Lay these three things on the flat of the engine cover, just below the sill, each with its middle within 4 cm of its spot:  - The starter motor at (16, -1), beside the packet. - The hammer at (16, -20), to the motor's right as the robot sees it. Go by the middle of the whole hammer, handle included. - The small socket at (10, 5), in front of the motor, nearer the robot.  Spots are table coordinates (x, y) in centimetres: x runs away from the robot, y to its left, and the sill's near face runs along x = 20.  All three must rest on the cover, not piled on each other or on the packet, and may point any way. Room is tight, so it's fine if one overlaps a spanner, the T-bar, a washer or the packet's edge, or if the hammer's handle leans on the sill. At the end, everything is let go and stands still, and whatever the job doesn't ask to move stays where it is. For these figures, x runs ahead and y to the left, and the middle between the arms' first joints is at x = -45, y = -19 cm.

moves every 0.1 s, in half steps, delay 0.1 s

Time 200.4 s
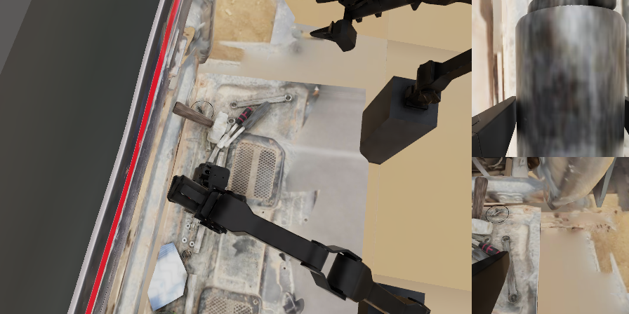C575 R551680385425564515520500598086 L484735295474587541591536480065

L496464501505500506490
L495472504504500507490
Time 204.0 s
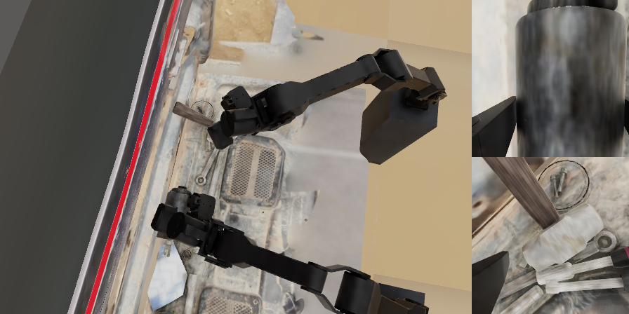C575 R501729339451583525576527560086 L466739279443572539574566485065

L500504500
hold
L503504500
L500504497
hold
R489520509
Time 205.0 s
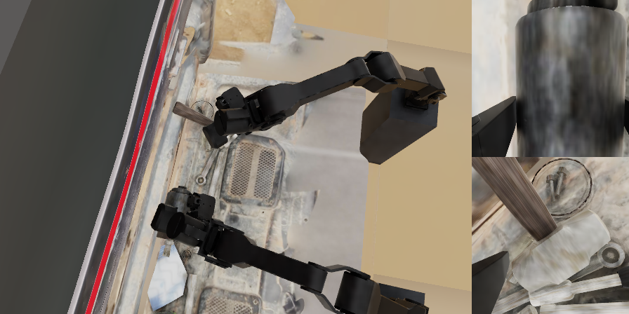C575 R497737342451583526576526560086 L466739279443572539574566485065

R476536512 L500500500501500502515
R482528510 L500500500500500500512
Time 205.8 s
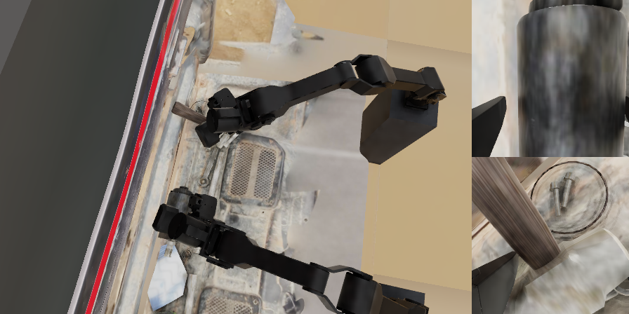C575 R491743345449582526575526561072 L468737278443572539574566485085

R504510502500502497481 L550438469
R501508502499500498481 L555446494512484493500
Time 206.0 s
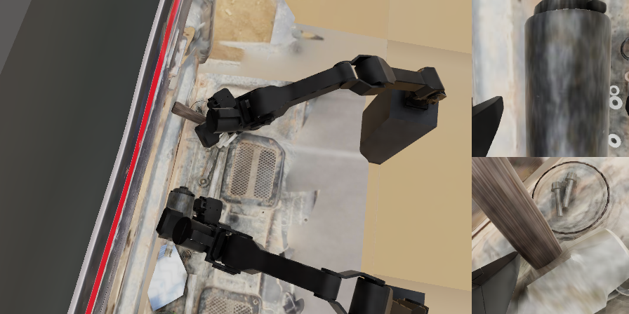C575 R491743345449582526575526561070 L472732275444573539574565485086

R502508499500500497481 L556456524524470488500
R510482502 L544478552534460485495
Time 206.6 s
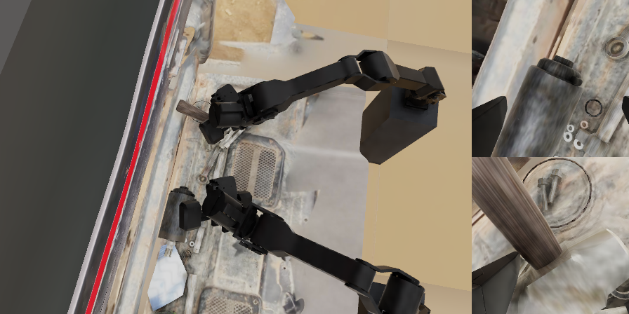C575 R495740346453586521574526562070 L484725288439570538579553530082

R479416559467470520490 L519504570534458485495
R477424566464466519490 L520504571534458485500
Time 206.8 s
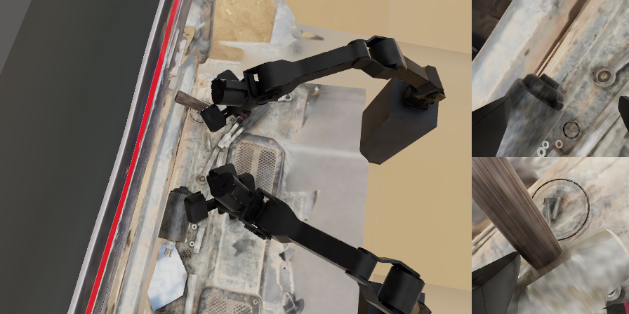C575 R494733351448585508567535565070 L486725295437569536576545548076

R480428563464466519490 L520504571536458483500
R483436551470472517490 L520504571536456483495
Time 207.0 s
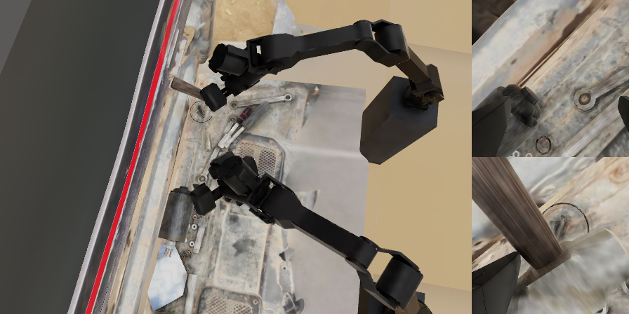C575 R492729359444583491559547566070 L488725302435568534569535563076

R484440537474476516490 L521504569536456483495
R490458516488486510490 L519506570536458483500
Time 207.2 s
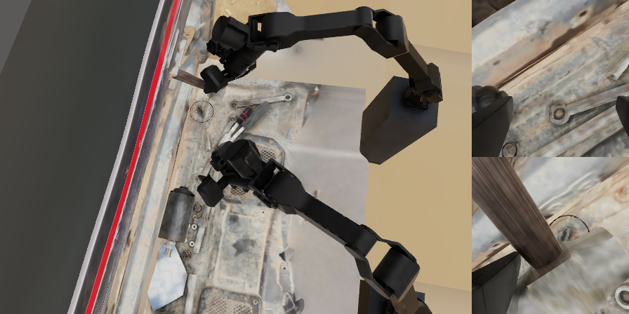C575 R490724364442578477551557565070 L490726309433567531560523577071

R494474505496496508490 L518510571536458483500
R496480495 L512520574536458483494
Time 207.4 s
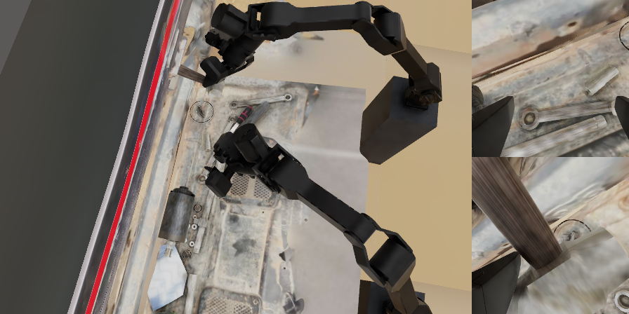C575 R490723366442576472548560564070 L492727317432567529548511587071

R496480495 L506530573536456483494
R497474500 L496544558527468488500
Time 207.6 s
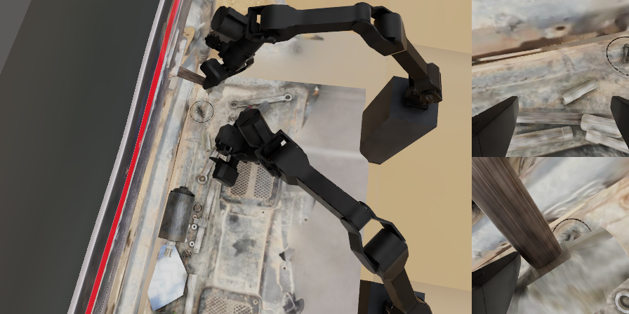C575 R490724365442576472548560564070 L493729324431568527535498594064

R497476500 L485554538515480493500
R496482501 L486532517506494498500
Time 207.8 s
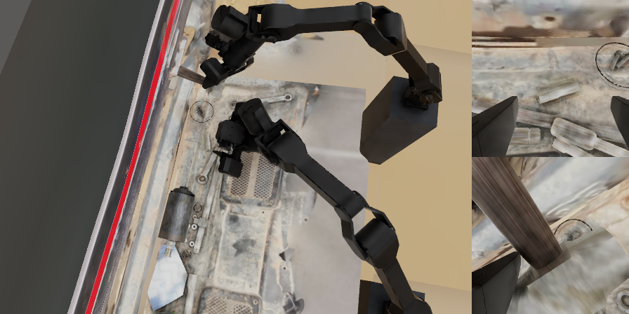C575 R489722365441576472547561564070 L493734329431568524524490597066

R497492500 L494512505
hold
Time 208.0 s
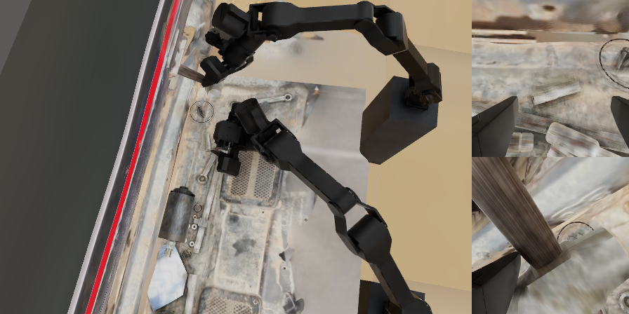C575 R489721365440575472546561564070 L492737331431568524522488597066

hold
hold
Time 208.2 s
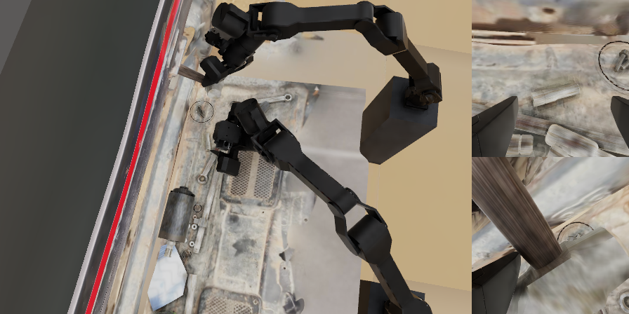C575 R489721365440575472546561564070 L491737331431568524522488597066

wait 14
L487522506501496502500
L470546507501494502500
L466552510
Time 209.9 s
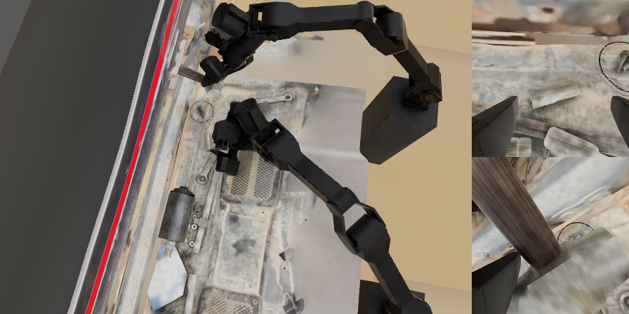C575 R489721365440575472546561564070 L490740331430568524521488597066

L474550509
L478532508
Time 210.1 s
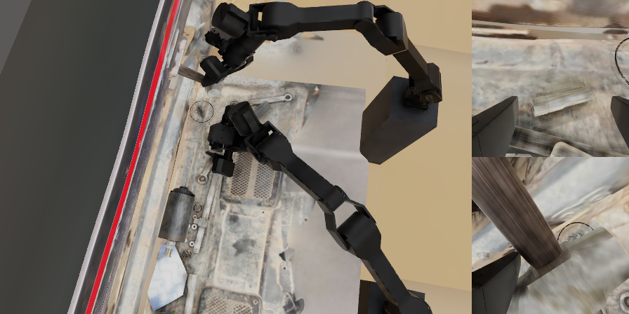C575 R489721365440575472546561564070 L487745332430568523520488597066

L482528507
L491514505
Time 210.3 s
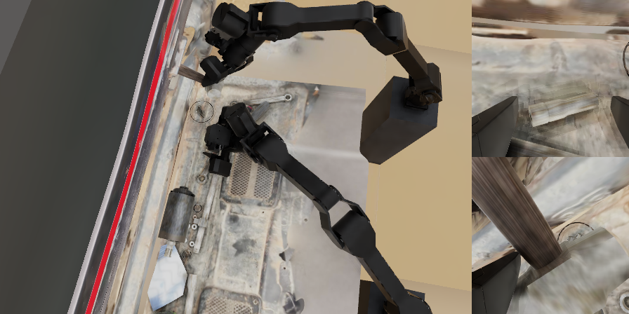C575 R489721365440575472546561564070 L485748333430567523520487597066

L497508500
L502510499499500498482
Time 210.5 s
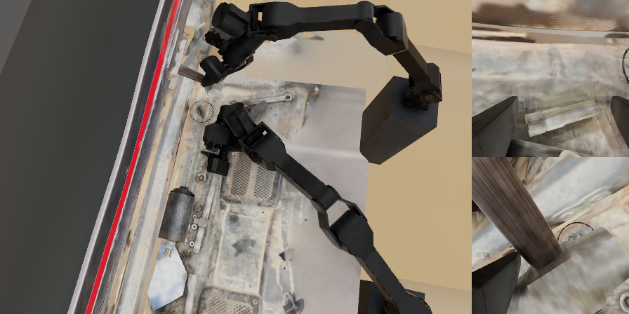C575 R489721365440575472546561564070 L484748333429566523520487597066

L502512499499500498482
L502510499499500498495
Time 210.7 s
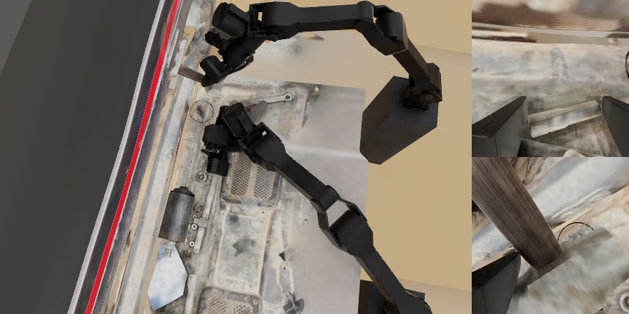C575 R489721365440575472546561564070 L483748333429567523520487597051

L503508500
L503508500
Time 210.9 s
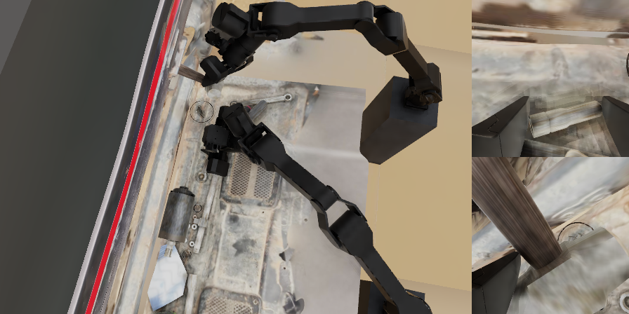C575 R489721365440575472546561564070 L483748332429566523519487597050

L500506500
L504504505499514496500
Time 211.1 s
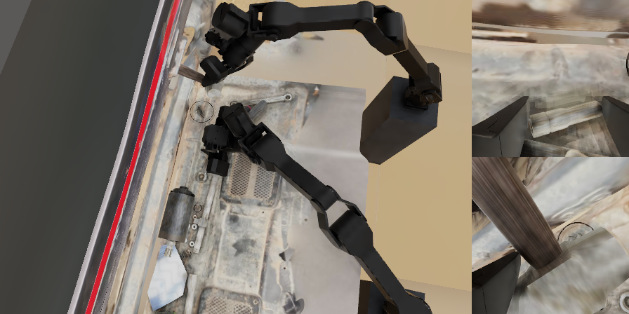C575 R489721365440575472546561564070 L483748333429566523519487597050

L504504505498526494500
L506500508498532494500
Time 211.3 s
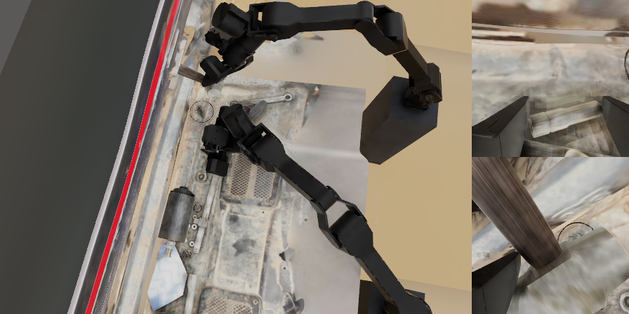C575 R489721365440575472546561564070 L483748333431567527524487596050

L506502508498532494500
L507504505498520494500
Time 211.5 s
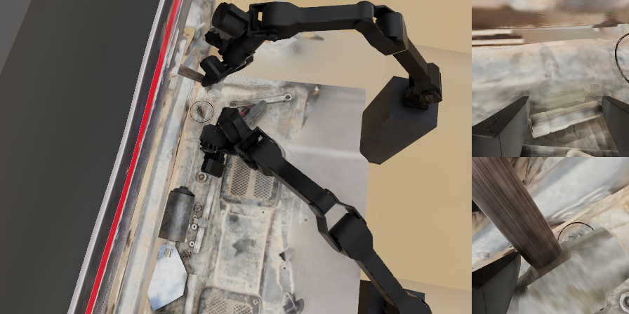C575 R489721365440575472546561564070 L484748334436569534534486593050

L503502500500508497500
L501502502500500500509
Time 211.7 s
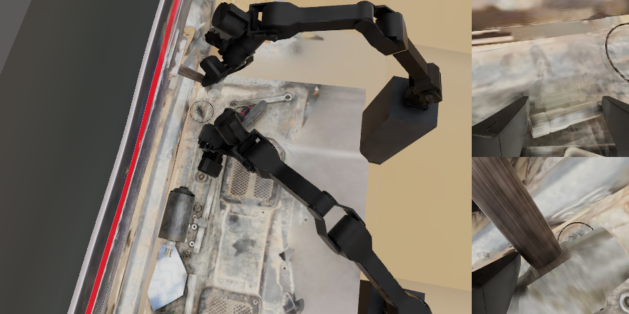C575 R489721365440575472546561564070 L484748334440570538540486590050

L503506500499500498509
L499502498499500498506
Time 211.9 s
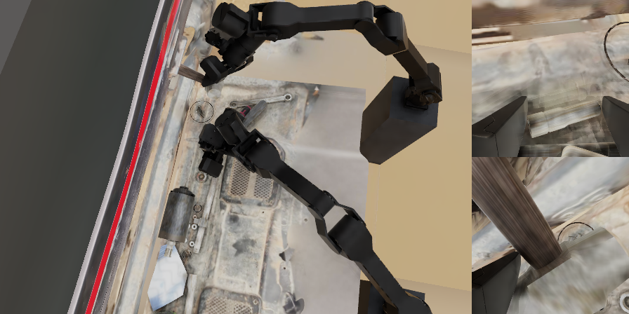C575 R489721365440575472546561564070 L485748335440570538540485590056

hold
hold
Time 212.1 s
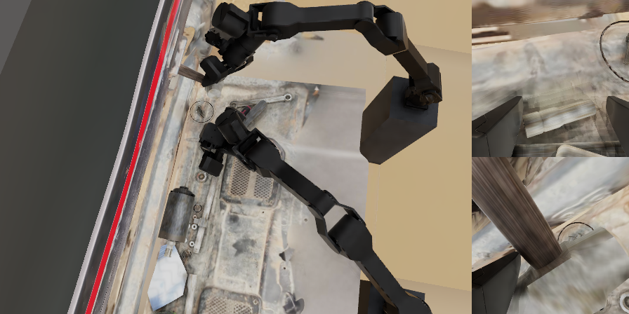C575 R489721365440575472546561564070 L485748335440570538541485590059

hold
hold
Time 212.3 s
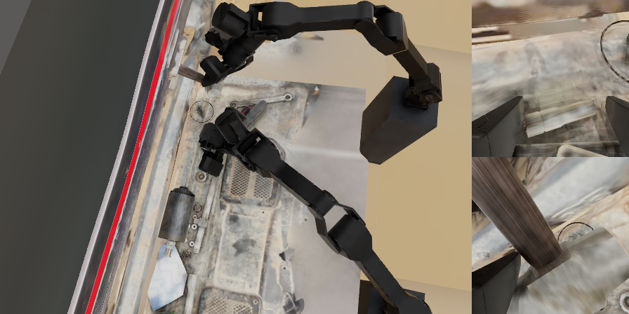C575 R489720365440575472546561564070 L485748335440571538541485590058

hold
L502502496498480507500
L503500495497458513500
L503502495499468508505
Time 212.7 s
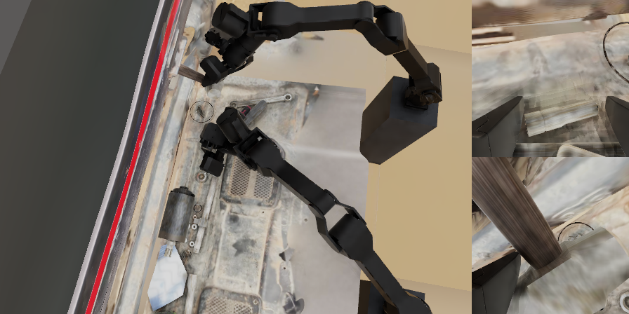C575 R489720365440575472546561564070 L485748335435569533534487593058

L503496500500490503505
hold
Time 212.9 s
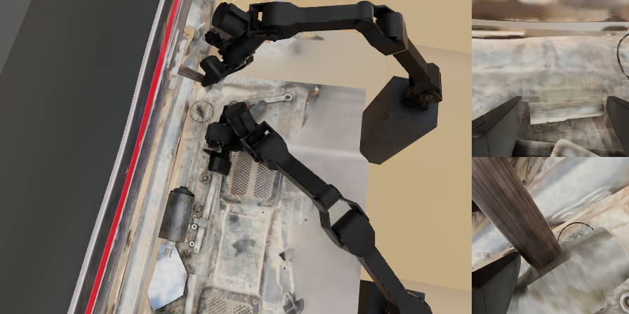C575 R489720365440575472546561564070 L485748334430567525524489597061

hold
hold
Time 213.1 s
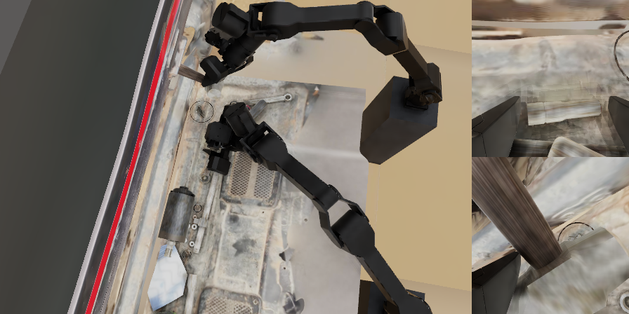C575 R489720365440575472546561564070 L485748334431567525525490596062

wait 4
L500502500502498499500
L502500499502498496500
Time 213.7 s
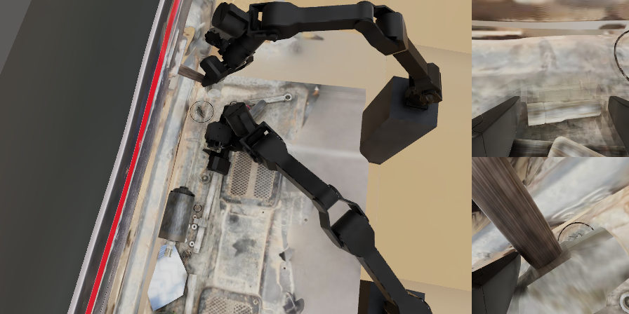C575 R489720365440575472546561564070 L485748334431567525525490596062

L502502499502498496480
L500500497500498500480
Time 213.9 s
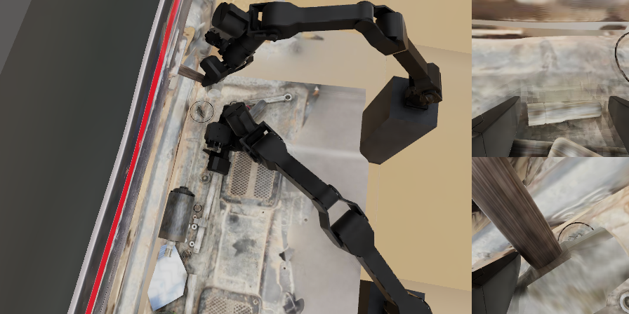C575 R489720365440575472546561564070 L485748334431568525524489596057

L500502500500500500492
L503502503502500499495
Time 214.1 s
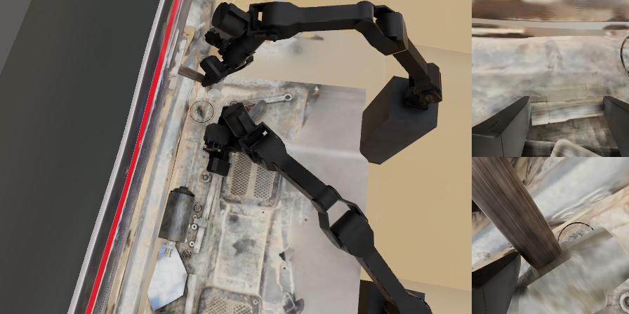C575 R489720365440575472546561564070 L485749333431568524523489597048

L501500502502500499495
L501500502500500500495
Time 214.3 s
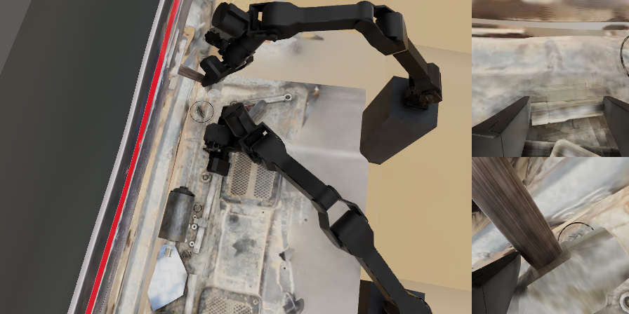C575 R489720365440575472546561564070 L485749333431568525523489597048

L509484498500500500505
L512466493
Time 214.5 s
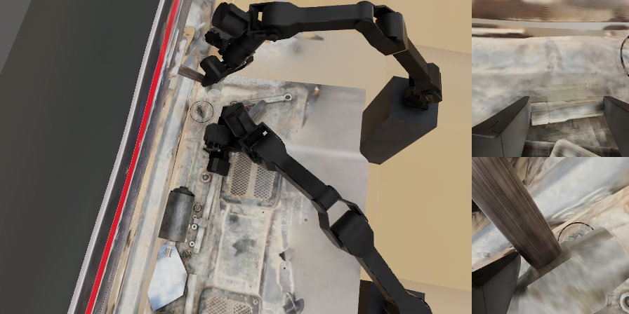C575 R489720365440575472546561564070 L485749333431568525523489597048

L512448480
L508432470
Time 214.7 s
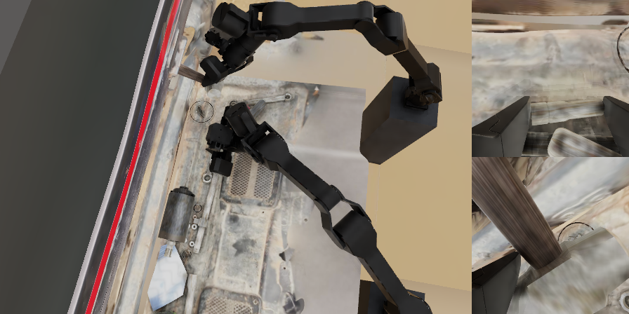C575 R489720365440575472546561564070 L487747332433570524524489597048

L503434466
L504444471
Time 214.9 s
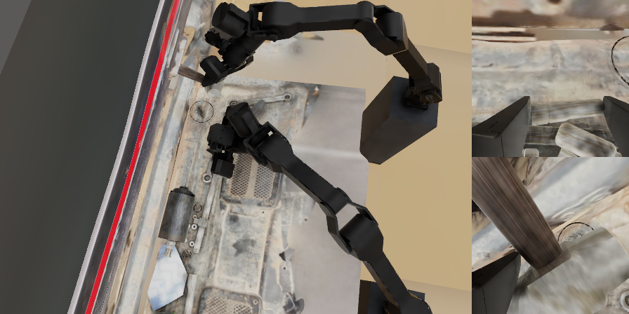C575 R489720365440575472546561564070 L488741330432570525523488597048

L500466482
L498480494
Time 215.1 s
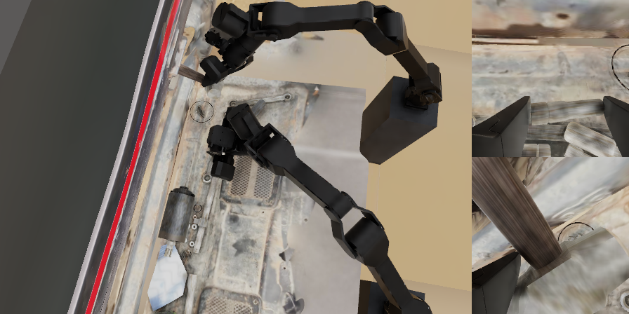C575 R489720365440575472546561564070 L489737327432570525523488597048

L497492500
L497490500
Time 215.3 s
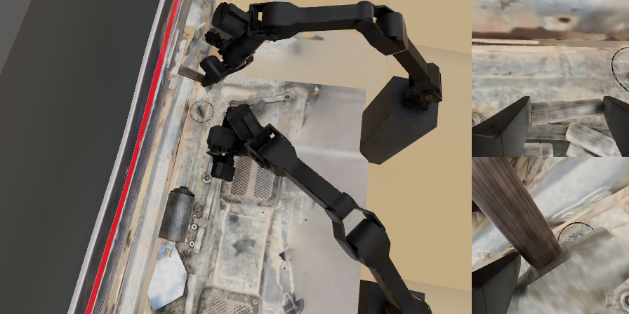C575 R489720365440575472546561564070 L489736327432570525523488597048

L497492500
L497488500
L497492500
L497494500
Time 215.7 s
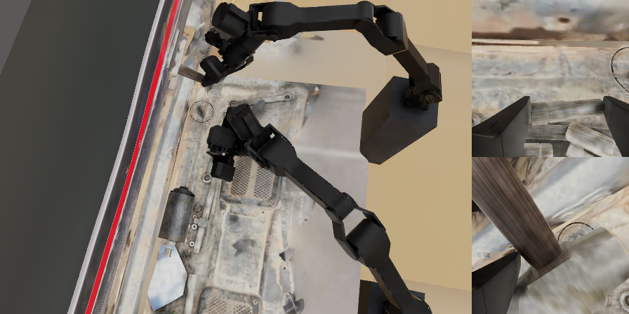C575 R489720365440575472546561564070 L489736327432569525523488597048

hold
hold
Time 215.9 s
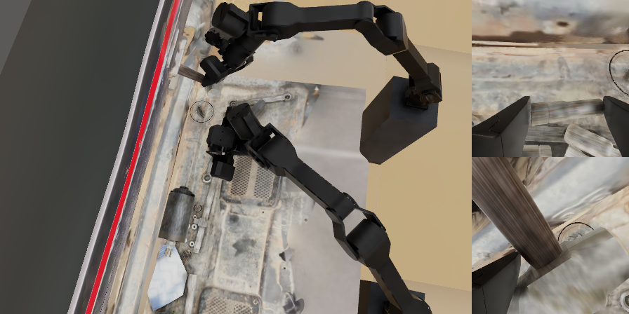C575 R489720365440575472546561564070 L488735327432569525523488596048

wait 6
L503492469492512496500
L504484436485524494500
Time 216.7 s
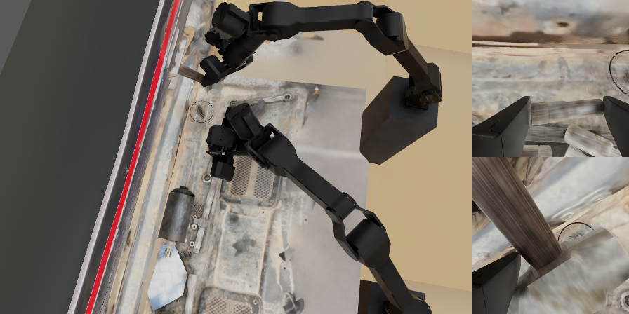C575 R489720365440575472546561564070 L489735326432569525524489596048

R498506476507498502490 L502478405481534493507
R496510451514494504490 L501478392478538489500
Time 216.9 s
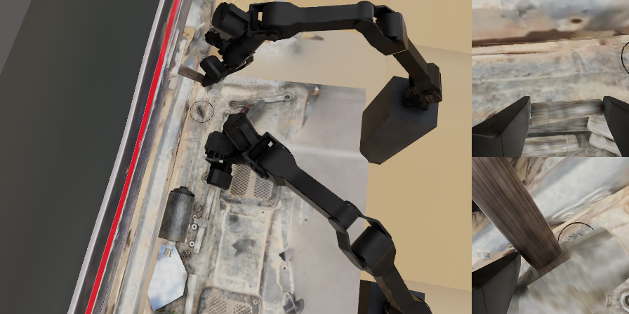C575 R489721365439575473546561564070 L489732319437573528533493594048

R495522419522492508490 L499482383480536488500
R493524404527490511490 L497484380481534487500
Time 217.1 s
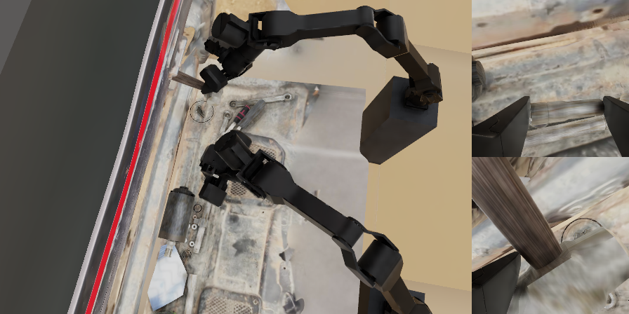C575 R489722359439575475544558569070 L488730308444577530545498589049

R491526396530490511490 L492492381483532486500
R491526396530490511490 L491494383484530487500
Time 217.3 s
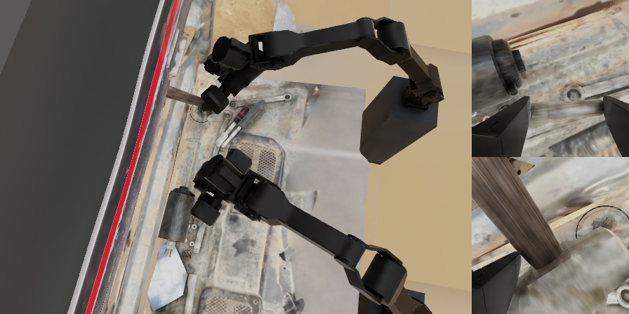C575 R488725348437575480538552576070 L488728296451581532555500584049

R485538403527492511490 L488500382486526486500
R480548410525492511490 L485502382487524485500
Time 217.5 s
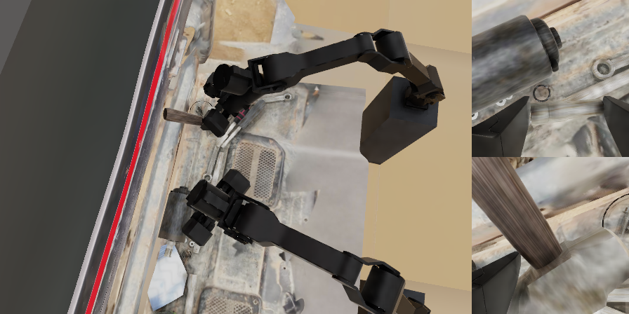C575 R487728338435574485533546583070 L486728284459585532563501578049

R470558439516496507490 L485502385487526485500
R467562460509496505490 L484506383488524486500
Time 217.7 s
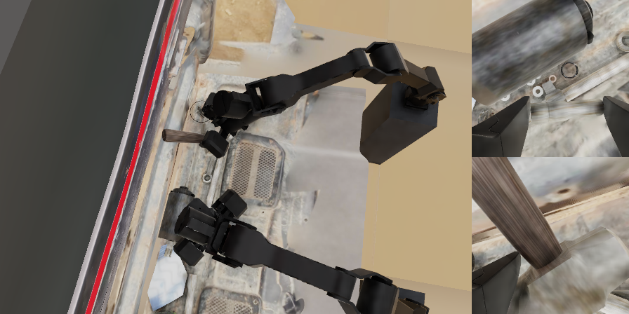C575 R485734329433574488529540587070 L485727272466589532569500572049

R472550485 L481526393487522485500
R480534498 L479548403487520482500
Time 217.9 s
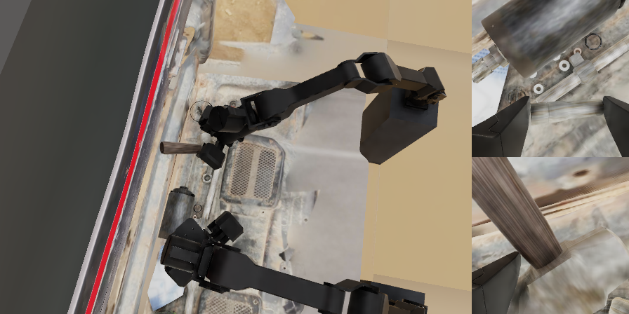C575 R483740326433573489527538588070 L483728260474591531575499566049

R490526498 L480572441490514482500
R490520501 L481584474494506484500
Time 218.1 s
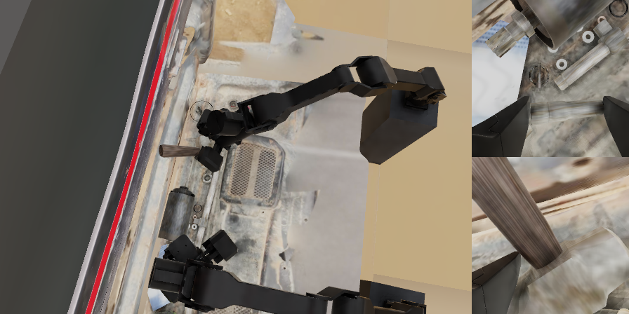C575 R481743325432573489527538589069 L481734252482594529579497561049

R494518502 L489568499497502490500
R500500500500500500490 L500500500500500500500
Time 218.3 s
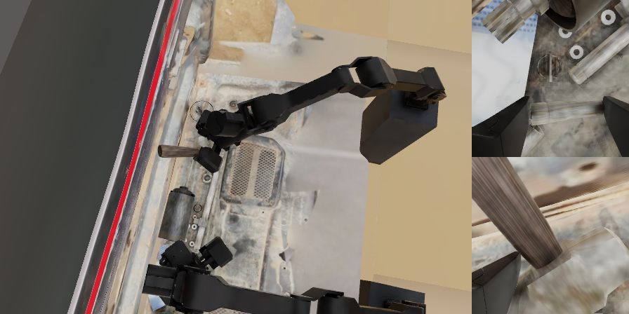C575 R481743325431572489526539588069 L480742250487595527580493560049

R500500500500500500490 L500500500500500500500
R498504501 L497508500
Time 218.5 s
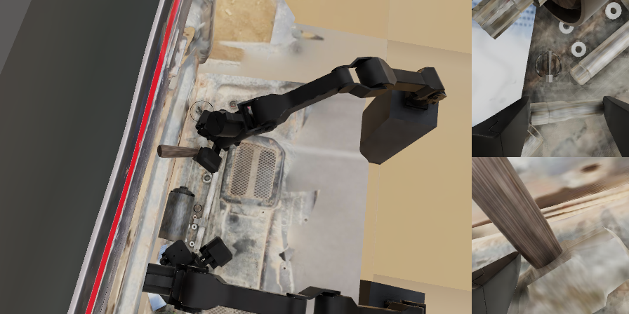C575 R480743324431572488526539588069 L480743250487595527580494560049

R500508503 L500514500
R501510504
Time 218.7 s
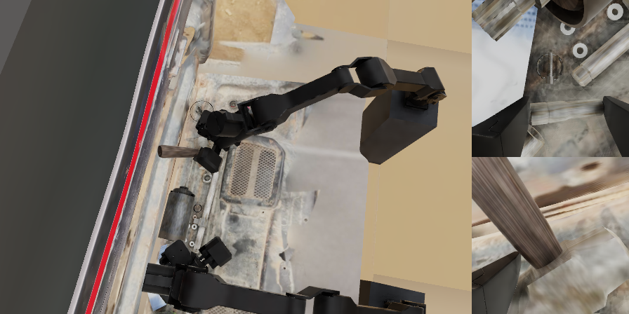C575 R481743324431572488526539588069 L480744250488596527580493560049

R500508503
R501510504
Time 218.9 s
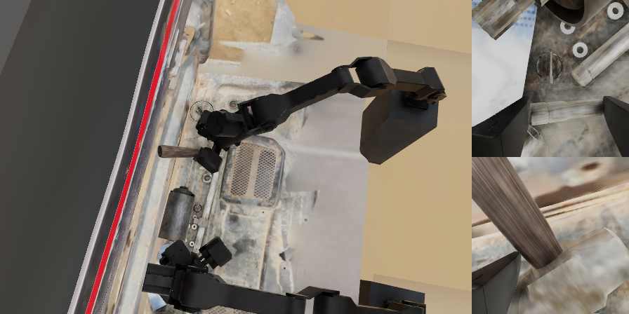C575 R480743324431572488526539588069 L480744250488596527580493560049

R501510504
R500508503 L498508501
R501510502 L497514503
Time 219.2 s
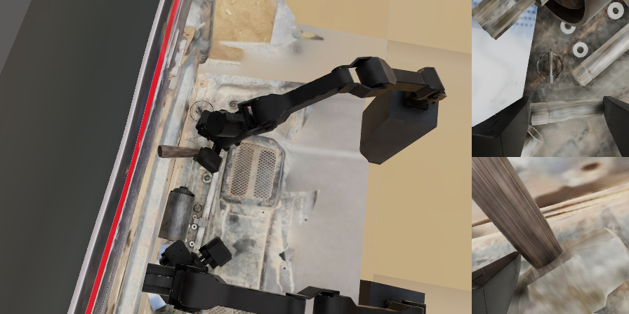C575 R480743324431572488526539588069 L480744250488596527580493560049

R501512502 L497518503
R503514503 L497520503
